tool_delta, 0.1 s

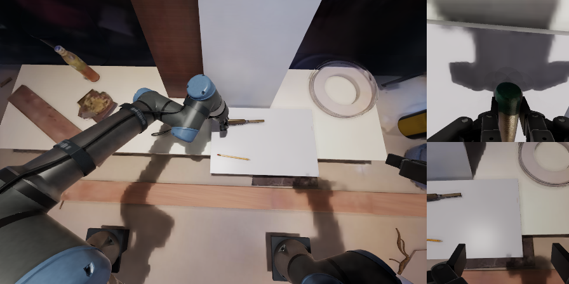R 389 308 32, 2 89 46, 100 1 -5, 87. L 52 670 248, 31 95 2, -6 0 100, 23. Camera 724, -2 98 22, 100 2 0

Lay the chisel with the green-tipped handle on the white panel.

L503499510500500500477
